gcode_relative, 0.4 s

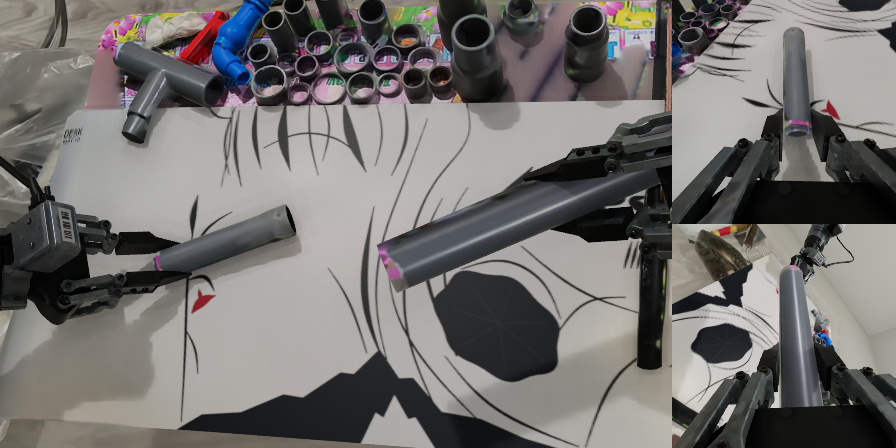R 486 -179 151, 38 80 -46, 71 6 70, 34. L 591 117 17, 0 -77 -64, -100 0 0, 25. Camera 276 -103 705, 40 10 -91, -25 -94 -22

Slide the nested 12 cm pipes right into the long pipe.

T1 G91 G1 X0.0 Y0.0 Z0.0 A0.0 B0.0 C0.0 S0.0
T2 G91 G1 X-9.0 Y-2.0 Z41.0 A0.0 B-0.5 C0.3 S0.0
